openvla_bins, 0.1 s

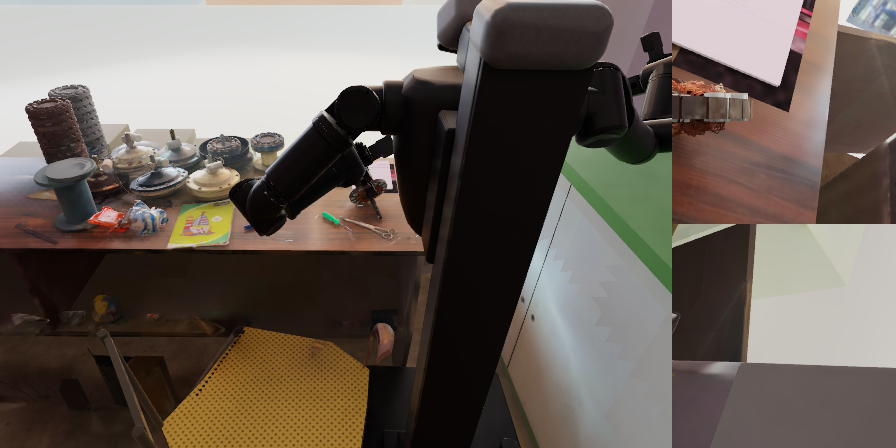R 832 -398 1414, -40 6 92, 89 -24 40, 92. L 111 -124 1406, 34 22 91, 36 87 -34, 45. Camera 800, 0 -82 -57

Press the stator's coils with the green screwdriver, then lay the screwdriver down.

128 128 128 128 128 128 255 127 127 124 128 128 128 128
